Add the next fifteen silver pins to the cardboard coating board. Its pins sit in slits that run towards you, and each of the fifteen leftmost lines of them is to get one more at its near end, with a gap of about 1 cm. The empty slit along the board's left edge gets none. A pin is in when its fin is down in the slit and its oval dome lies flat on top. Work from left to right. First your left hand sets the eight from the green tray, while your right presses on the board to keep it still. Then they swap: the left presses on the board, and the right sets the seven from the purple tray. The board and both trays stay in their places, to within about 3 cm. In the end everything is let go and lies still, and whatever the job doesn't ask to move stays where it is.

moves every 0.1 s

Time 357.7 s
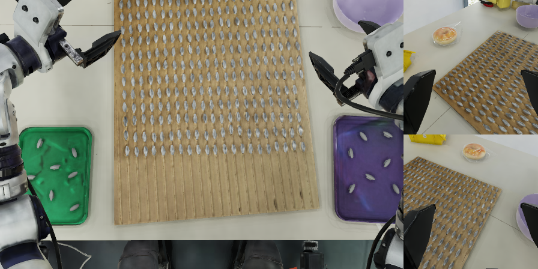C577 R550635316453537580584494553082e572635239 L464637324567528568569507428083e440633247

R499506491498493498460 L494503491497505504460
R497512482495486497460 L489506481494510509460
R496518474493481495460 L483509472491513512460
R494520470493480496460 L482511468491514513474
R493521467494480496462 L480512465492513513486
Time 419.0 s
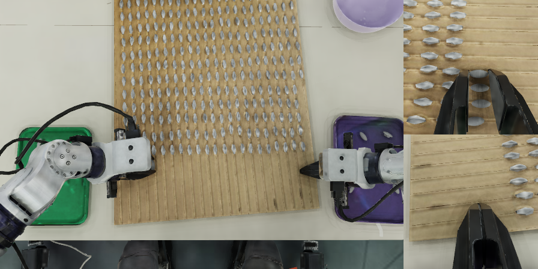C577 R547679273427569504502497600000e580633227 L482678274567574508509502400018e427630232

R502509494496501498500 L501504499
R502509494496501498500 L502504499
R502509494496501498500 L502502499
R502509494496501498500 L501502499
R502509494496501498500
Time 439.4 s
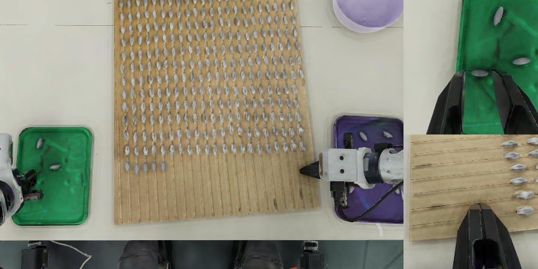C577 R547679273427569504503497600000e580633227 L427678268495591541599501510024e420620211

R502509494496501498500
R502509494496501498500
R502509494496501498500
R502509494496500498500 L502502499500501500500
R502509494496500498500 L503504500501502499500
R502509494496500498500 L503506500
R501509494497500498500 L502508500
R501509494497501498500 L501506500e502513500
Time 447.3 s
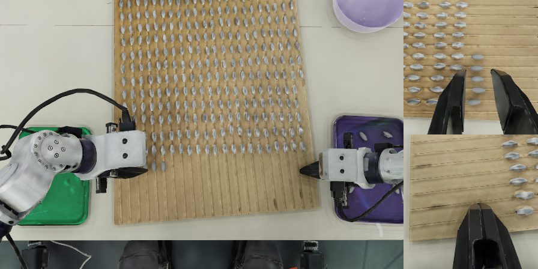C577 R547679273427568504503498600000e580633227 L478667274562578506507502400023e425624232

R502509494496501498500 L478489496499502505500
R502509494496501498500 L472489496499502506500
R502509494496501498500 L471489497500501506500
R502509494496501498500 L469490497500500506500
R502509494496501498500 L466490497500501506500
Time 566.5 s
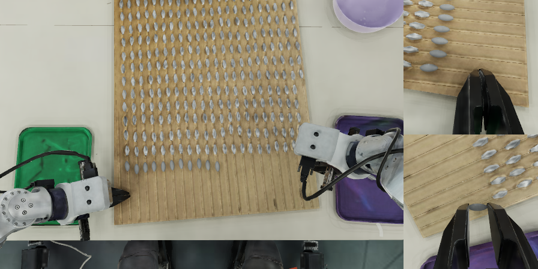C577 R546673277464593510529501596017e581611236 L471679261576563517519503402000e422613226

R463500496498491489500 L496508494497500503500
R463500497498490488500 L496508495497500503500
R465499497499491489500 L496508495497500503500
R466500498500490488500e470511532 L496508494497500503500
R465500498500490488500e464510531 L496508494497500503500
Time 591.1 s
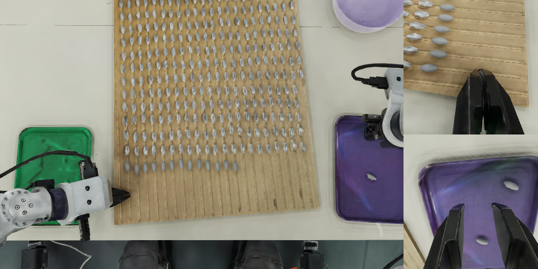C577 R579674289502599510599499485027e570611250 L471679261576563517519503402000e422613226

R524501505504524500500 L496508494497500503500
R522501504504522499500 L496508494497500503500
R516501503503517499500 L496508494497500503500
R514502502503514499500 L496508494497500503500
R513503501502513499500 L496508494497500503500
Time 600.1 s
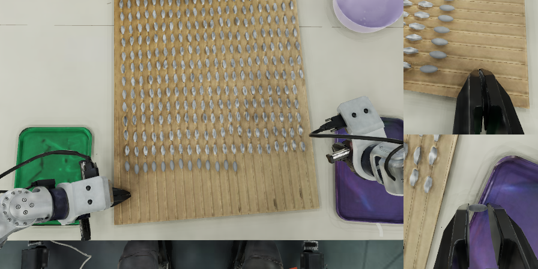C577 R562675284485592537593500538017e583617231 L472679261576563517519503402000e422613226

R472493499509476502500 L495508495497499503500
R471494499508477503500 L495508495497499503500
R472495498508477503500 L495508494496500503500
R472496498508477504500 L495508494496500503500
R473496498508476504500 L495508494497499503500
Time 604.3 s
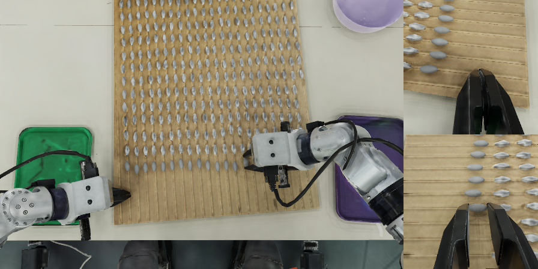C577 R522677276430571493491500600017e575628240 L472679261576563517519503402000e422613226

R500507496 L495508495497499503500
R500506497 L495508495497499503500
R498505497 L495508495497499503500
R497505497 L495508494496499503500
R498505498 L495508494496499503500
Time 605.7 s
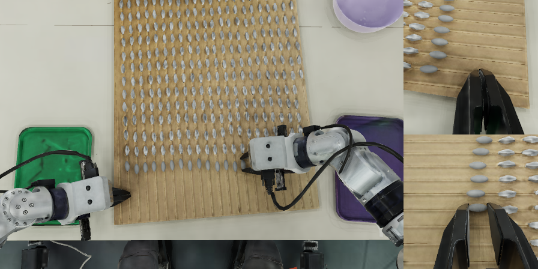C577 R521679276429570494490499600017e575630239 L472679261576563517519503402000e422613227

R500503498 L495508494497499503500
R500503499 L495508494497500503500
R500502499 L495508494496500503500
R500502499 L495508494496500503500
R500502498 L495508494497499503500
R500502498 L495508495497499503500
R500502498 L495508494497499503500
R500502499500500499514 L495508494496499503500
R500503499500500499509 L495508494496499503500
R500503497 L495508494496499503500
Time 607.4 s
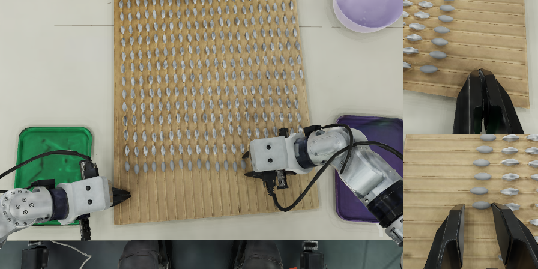C577 R522678275432573491486500599026e575628240 L472679261576563517519503402000e422613227

R530486500503482489500 L495508494497499503500
R537490499503481488500 L495507494497500503500
R542494499504482489500 L495507494496500503500
R544494499505482489500 L495508494496499503500
R532495500504487493500 L495508495497499503500
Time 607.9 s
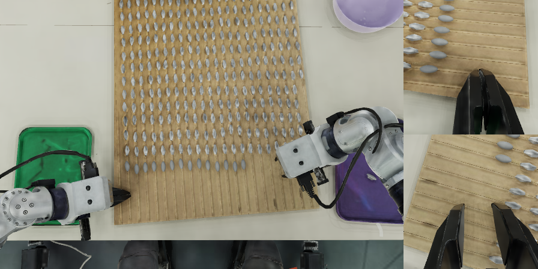C577 R538675274450584478461500592026e576623241 L472679261576563517519503402000e422613227

R532495500504487493500 L495508495497499503500
R536496500505487492500 L495508494496500503500
R533496501505488493500 L495508494496499503500
R535496500506488493500 L495508494497499503500
R538496500506486493500e501489502 L495508495497499503500
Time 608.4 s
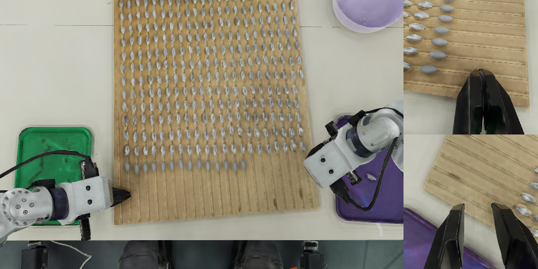C577 R551674273463590475444500583026e577621241 L472679261576563517519503402000e422613227

R534496500506488494500e501488503 L495508494497499503500
R536498499506487493500 L495508494496499503500
R538500496506486493500 L495508494497499503500
R532499499505489494500 L495508494496499503500
R529499499506489495500 L495508494497500503500
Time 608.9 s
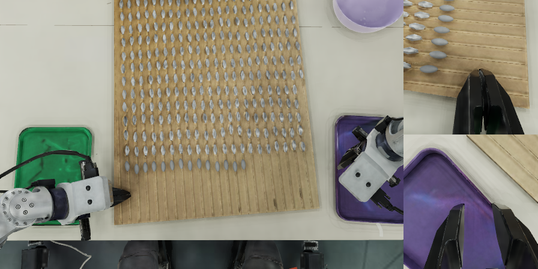C577 R565674271477594476429500570026e577619242 L472679261576563517519503402000e422613227

R527498500506489495500 L495508494497500503500
R527498501507489495500e498493505 L495508494497499503500
R518498501505493497500e498493505 L495508494496499503500
R517501498503493496500 L495508494496499503500
R517502496503494496500 L495508494496500503500
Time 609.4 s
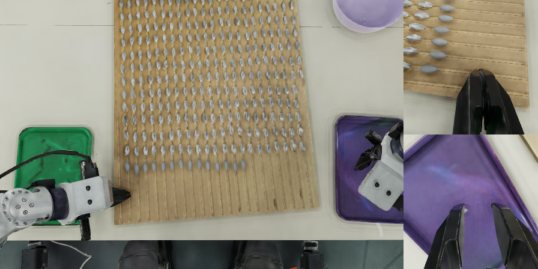C577 R573675271485597480419500559026e576618243 L472679261576563517519503402000e422613227

R517501499504493496500 L495507494497500503500
R513500500505494497500 L495508495497499503500
R513500499504495497500 L495508495497499503500
R510499500503496498500 L495508494497499503500
R506502501502497499500 L495508494496499503500
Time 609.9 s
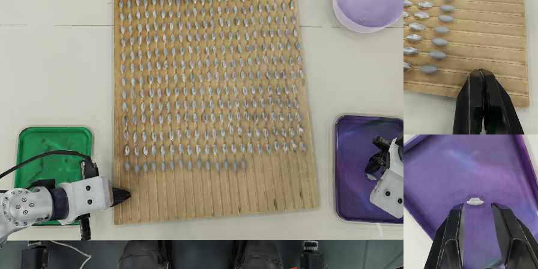C577 R577676271490598484414499552026e576617243 L472679261576563517519503402000e422613227

R505504500 L495508494496500503500
R504503500 L495508494496499503500
R503501499 L495508495497499503500
R502500500 L495508495497499503500
L495508494496499503500
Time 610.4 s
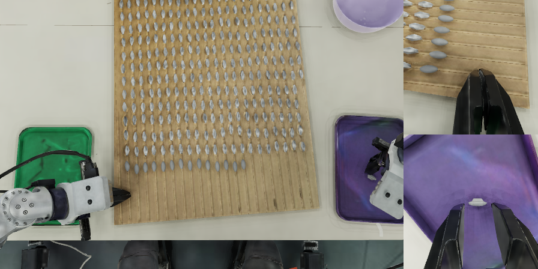C577 R578678271491598485414500551026e576618244 L472679261576563517519503402000e422613227

R502499500 L495508494496499503500
R502498500 L495508494496499503500
R502498500 L495508494497499503500
R502498500 L495508494497500503500
R502498500 L495507494497500503500
R502498500 L495508494496499503500
R502498500 L495508494496499503500
R502498500 L495508494497499503500
R502498500 L495508494497499503500
R502498500 L495507494497499503500
R502500499 L495508494496500503500
R501502499 L495508494496500503500
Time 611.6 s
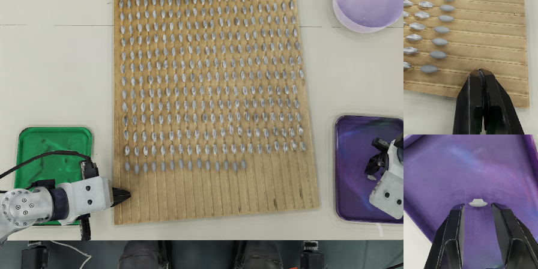C577 R578678271491598485414500551026e575618244 L472679261576563517519503402000e422613226

R502504499 L495508494496500503500
R502505500 L495508495497499503500
R502503500 L495508495497499503500
R502501500e497499504 L495508495497499503500
R503499500e497498504 L495508494496499503500
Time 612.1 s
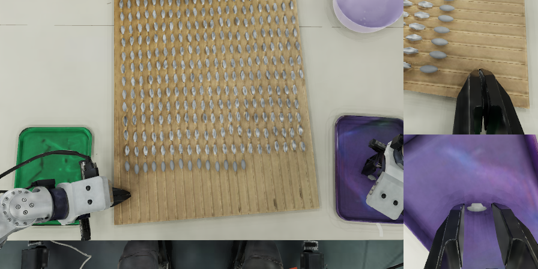C577 R577680271490598485414499551026e575619244 L472679261576563517519503402000e422613227

R503499499e497498504 L495508494496500503500
R504498499 L495508494496499503500
R504498499e497499503 L495508495497499503500
R503498500e497500503 L495508495497499503500
R503498500e497500503 L495508494497499503500
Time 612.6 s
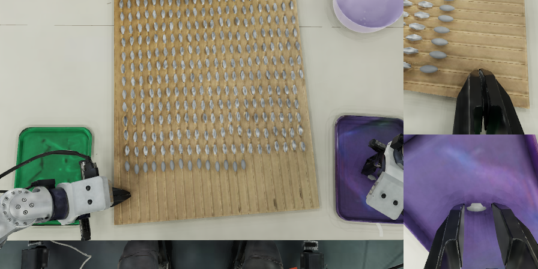C577 R577680271490598486414499551026e575619244 L472679261576563517519503402000e422613227

R503498500 L495508494496499503500
R503499499 L495508494496500503500
R503499499 L495508494496500503500
R502499500 L495508495497499503500
R502499499 L495508495497499503500
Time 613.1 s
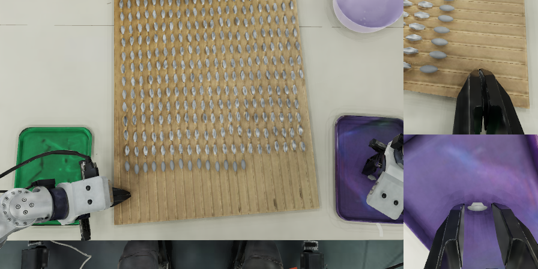C577 R577680271490598485414499551026e575619244 L472679261576563517519503402000e422613227

R502498499 L495508495497499503500
R502498500 L495508494496499503500
R502498500e498499503 L495508494496499503500
R502498500 L495508494496499503500
R502497500 L495508494497499503500
R502495500 L495508494497499503500
R502495500 L495508494497499503500
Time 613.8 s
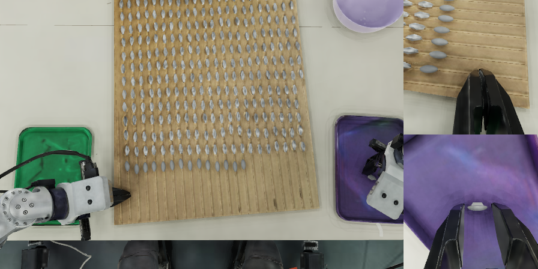C577 R577680271490598485414499551026e575619244 L472679261576563517519503402000e422613227

R502496500 L495508494496500503500
R502498500e497498504 L495508494496500503500
R502499501 L495508494496499503500
R503499500e497498504 L495508495497499503500
R503499500 L495508495497499503500
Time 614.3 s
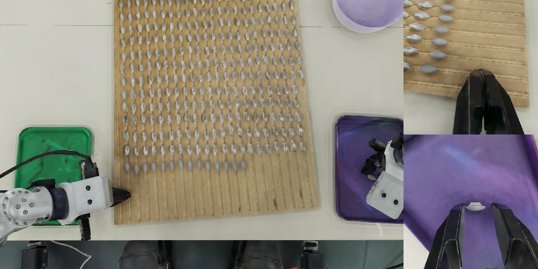C577 R577680271490598485414499551026e575618244 L472679261576563517519503402000e422613227

R504499499 L495508494497499503500
R503498500 L495508494496499503500
R503498500 L495508494496499503500
R503498500 L495508494496499503500
R503497500 L495508494496499503500
R503497500 L495508494497500503500
R503497500e497499503 L495508494497500503500
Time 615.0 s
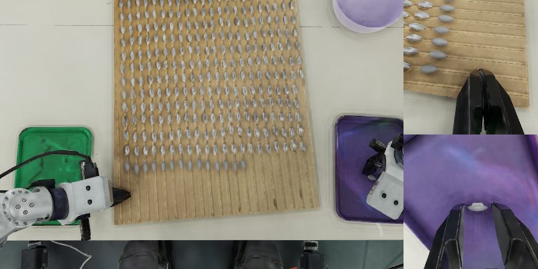C577 R577680271490598485414499551026e575618244 L472679261576563517519503402000e422613227

R502497500 L495508494497499503500
R502497500 L495508494496499503500
R502498501e497499503 L495508494496499503500
R502498501e497500504 L495508494496499503500
R503498500 L495508494497499503500
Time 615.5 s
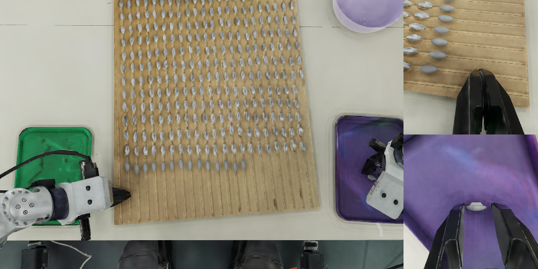C577 R577680271490598485414499551026e575618244 L472679261576563517519503402000e422613227

R503498499 L495508494497500503500
R502498500 L495508494496500503500
R502498500e498499503 L495508494496500503500
R501498501500501500485 L495508494497499503500
R501498500499501500485 L495508495497499503500
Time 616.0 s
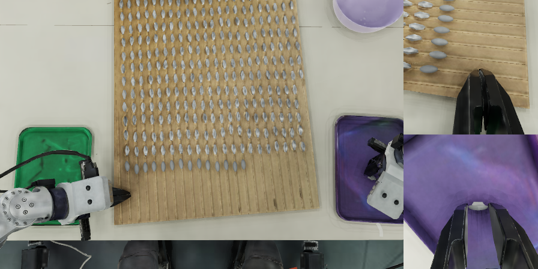C577 R577680271491598485414500551019e575618244 L472679261576563516519503402000e422613227

R502498500499501500491 L495508495497499503500
R503498499500501500494 L495508494496499503500
R504498498500501499494 L495508494496499503500
R503498499500501499494 L495508494496499503500
R500491501500501500504 L495508494497499503500
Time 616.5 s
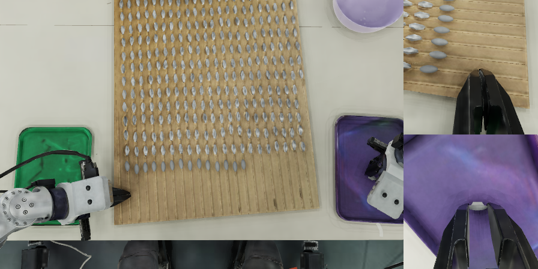C577 R578680271491598484414500551017e575618244 L472679261576563516519503402000e422613227

R501485500 L495508494497499503500
R490483502504507499500 L495508494497499503500
R481484502507513497500 L495508494496499503500
R465489502509518497500 L495508494496500503500
R453493504509519497500 L495508494496500503500
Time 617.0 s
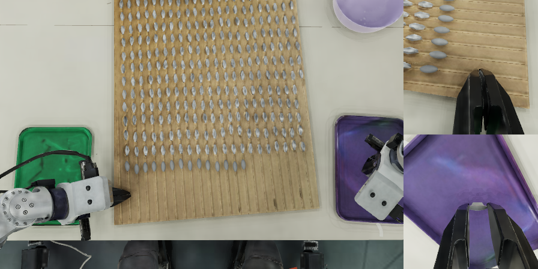C577 R572674271495600493422501563017e581612236 L472679261576563517519503402000e422613227

R453495504509520495500 L495508495497499503500
R454495505509520495500 L495508495497499503500
R468495504506515496500 L495508495497499503500
R470495504506514496500 L495508494496499503500
R467495505506515494500 L495508494496499503500
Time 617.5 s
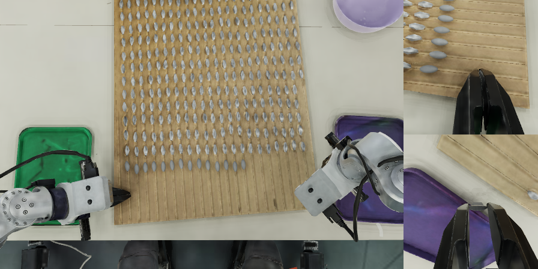C577 R555674272502600502439500579017e581612236 L472679261576563516519503402000e422613227

R469496505506513495500 L495508494496499503500
R472496506506514493500 L495508494497499503500
R471497505505516492500 L495508494497499503500
R473497505505513493500 L495508494497499503500
R475498504505516492500 L495508494496499503500
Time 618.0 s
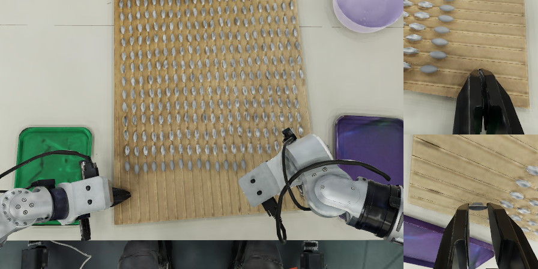C577 R540674274512599506455500589017e571619248 L472679261576563517519503402000e422613227

R473499504505517491500e457498534 L495508494496499503500
R476499504505514493500e461493529 L495508494496500503500
R484501502503517491500 L495508494496499503500
R484504500501516492500 L495508495497499503500
R480501503502514493500 L495508495497499503500
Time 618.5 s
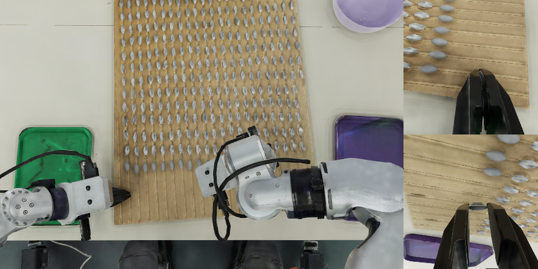C577 R527674275524597508470499595017e553619259 L472679261576563517519503402000e422613227

R487501504503515493500 L495508494497499503500
R489501504502513493500e467493507 L495508494496499503500
R490500504502512494500e470492505 L495508494496499503500
R494500502501511495500 L495508494496499503500
R495501502501509496500 L495508494496499503500
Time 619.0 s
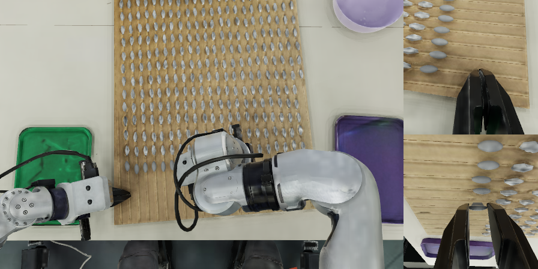C577 R522675275533594505486500599017e541618261 L472679261576563517519503402000e422613227

R500501504501505497500 L495508494497500503500
R504502504501503498500 L495508494497500503500
R506503504 L495508494497499503500
R505504503 L495508494496499503500
R504501504e501495501 L495508494496499503500
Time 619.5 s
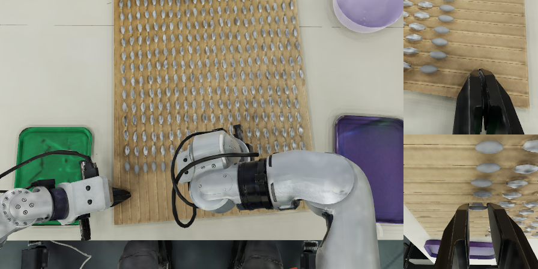C577 R523677276535594505489499599017e539619261 L472679261576563517519503402000e422613227

R502499504e500493501 L495508494496499503500
R501499501 L495507494497499503500
R501499502 L495508494497500503500
R500498502 L495508494496500503500
R500498502 L495508494496500503500
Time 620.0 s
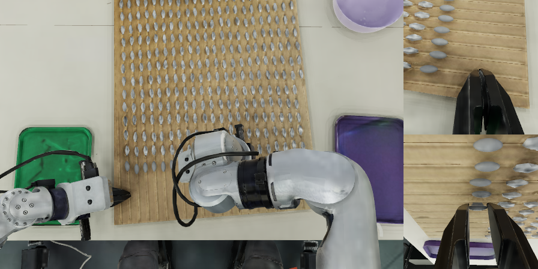C577 R523677275535594504489500599017e539618261 L472679261576563517519503402000e422613227

R500498503 L495508495497499503500
R500498503 L495508495497499503500
R500498503 L495508494497499503500
R500498502 L495508494496499503500
R500498502 L495508494496499503500
R500498502 L495508494496499503500
R500498502 L495508494496499503500
R502500503 L495508494497499503500
R505503502 L495508494497499503500
R506505502 L495508494497499503500
R506505502 L495508494496500503500
R504504502 L495508494496500503500
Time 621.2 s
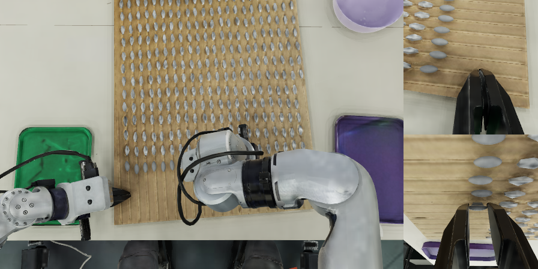C577 R525679276535593504490500600017e540619261 L472679261576563517519503402000e422613227

R504503503 L495508494496499503500
R502502503 L495508495497499503500
R502502502 L495508495497499503500
R502502502 L495508494497499503500
R502502502 L495508494496499503500
R502501502 L495508494496499503500
R502501502 L495508494496499503500
R502501502 L495508494496499503500
R502501502 L495508494497500503500
R502501502 L495508494497500503500
R502501502 L495508494496499503500
R502501501 L495508494496499503500
R502501501 L495508494497499503500
R502501501 L495508494497499503500
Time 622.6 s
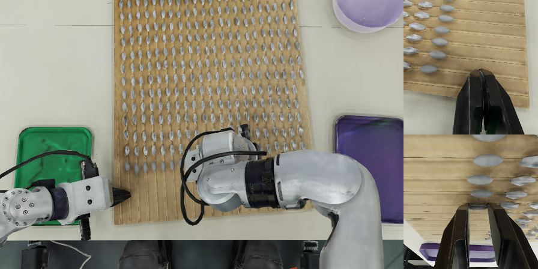C577 R526679276535594504489500599017e541620261 L472679261576563517519503402000e422613227

R502501501 L495508494496499503500
R502501502 L495508494496499503500
R502501501 L495508494496500503500
R501501501 L495508494497500503500
R502502501 L495508495497499503500
R503502501 L495508495497499503500
R503503501 L495508494496499503500
R503504501 L495508494496499503500
R503503501 L495508494496499503500
R503503501 L495508494497499503500
R503503501 L495508494497499503500
R503503501 L495508494496499503500
R503503501 L495508494496500503500
R503503501 L495508494496500503500
R503503501 L495508494497499503500
R503503501 L495508495497499503500
R503503501 L495508495497499503500
R503503501 L495508494496499503500
R503503501 L495508494496499503500
R503503501 L495508494496499503500
R503503501 L495508494497499503500
R503503501501500500514 L495508494497499503500
R503503501501500500509 L495508494497499503500
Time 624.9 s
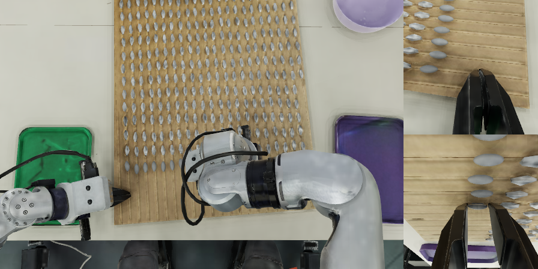C577 R526679276534594504489500599023e542620261 L472679261576563517519503402000e422613227

R503503501501500500505 L495508494496500503500
R503503502 L495508494496500503500
R503503501 L495508494496499503500
R503503501 L495508495497499503500
R503503501 L495508495497499503500
R503503501 L495508494497499503500
R503503501 L495508494496499503500
R503503501 L495508494496499503500
R503503501 L495508494496499503500
R503503501 L495508494496499503500
R503503501 L495508494497499503500
R503503501 L495508494497499503500
R503503501 L495508494496499503500
R503503501 L495508494496500503500
R503503501 L495508494496499503500
R503503501 L495508494497499503500
R503503501 L495508495497499503500
R503501501 L495504494496500503500
R503498501 L495500494496499503500
R503493501 L495494494497499503500
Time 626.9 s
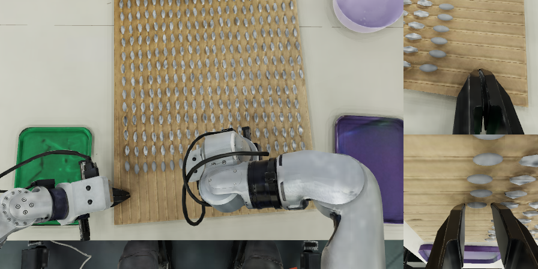C577 R526679276534594505489499599025e543619261 L471679261574565516519503402000e422612226

R503488501 L496490495497499502500
R507481499499500507521 L492480497498500501540
R512478498497499514521 L489470499499501500540
R519477498497499519512 L480466500501501500534
R518480497496496519500 L476469500501501500515
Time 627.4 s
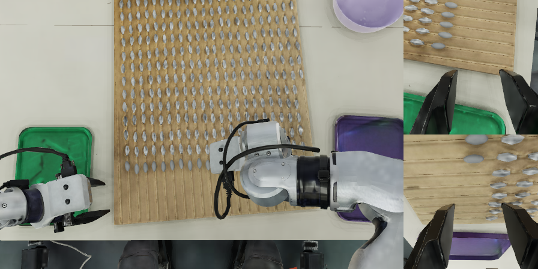C577 R535672277522597503493498600045e557614258 L462672259570570515521500402042e422605220

R514484497497496516500e540485481 L479475500
R515485499498496516500e538485475 L478479503501501500500
R520485498497496518500 L477480502
R518487500498497515500 L480483503
R513487501499495515500 L490488504
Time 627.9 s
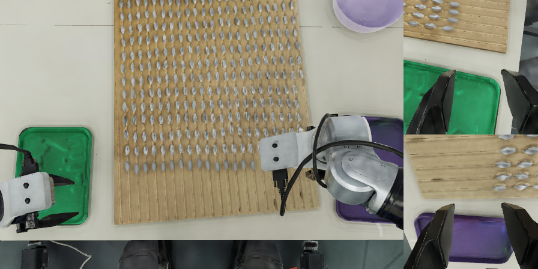C577 R547666276501600500492500600045e575608245 L452665259569571513520499402044e423601216

R512489502499497514500 L499493504
R517489502499499513500 L501494503
R509490502499498511500 L502495503
R508491503500498510500 L502495503
R506492502499499510500 L502495503
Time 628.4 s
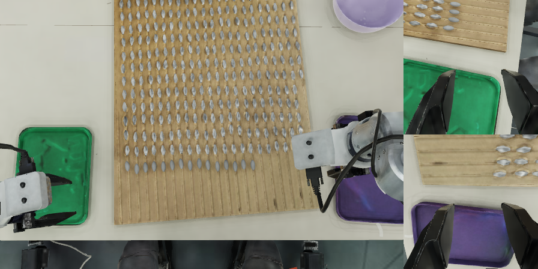C577 R554664277487599499491500600045e580606237 L452665259570571513520499402044e423601216

R505493502499499509500 L502495503
R504494502500499508500 L502495503
R504494502500499507500 L502495503
R505494502500500507500 L502495503
R504493502500500507500 L502496503
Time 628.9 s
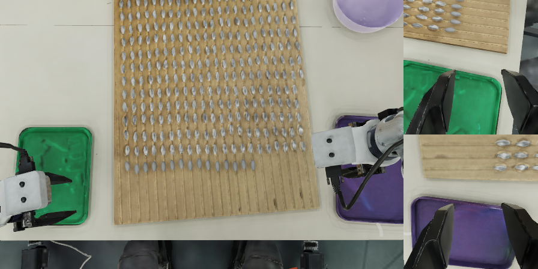C577 R557663277478598498490500599045e581606234 L452664259570570514520500402044e423601216

R502494501500500506500 L501497501
R499495501500500504500
R497496502
R498496502
R498496502
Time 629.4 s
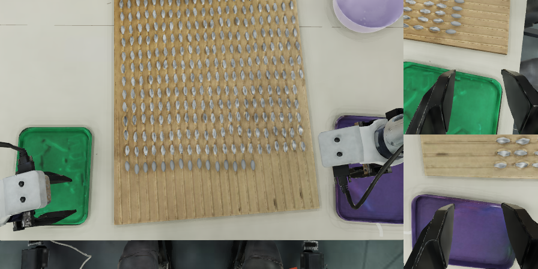C577 R558662277476597497490500600045e582606234 L452663259570570514520500402044e423600216

R497496502
R497496501
R497496502
R497496501
R497496501
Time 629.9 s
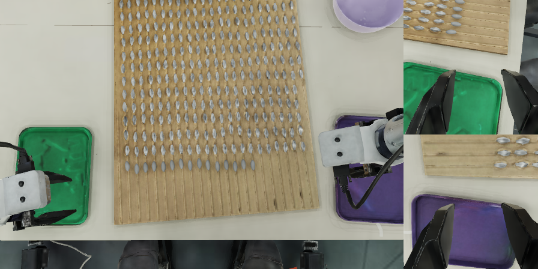C577 R558662277476597497490500600045e582606234 L452663260570570514520500402044e423600216

R497496502
R496496502
R496496502
R497496502
R497496501
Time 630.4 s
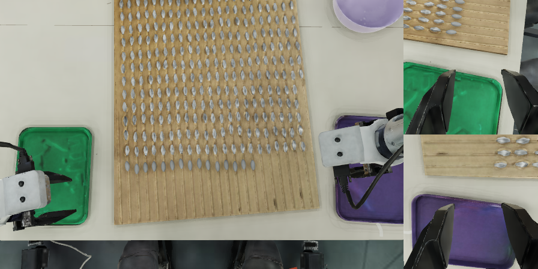C577 R558662277476597497490500600045e582606234 L452663260570570514520500402044e423600216

R497496502
R496496502
R496496502
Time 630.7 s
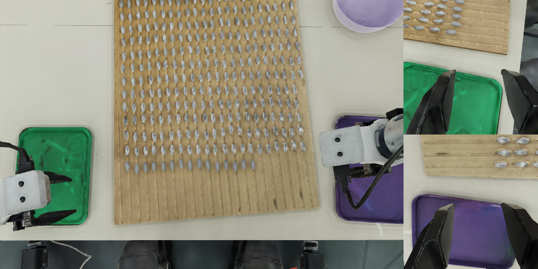C577 R558662277476597497490500600045e582606234 L452663259570570514520500402044e423600216

R496496501
R497496502
R496496502
R496496502
R496496501
R496496502
done
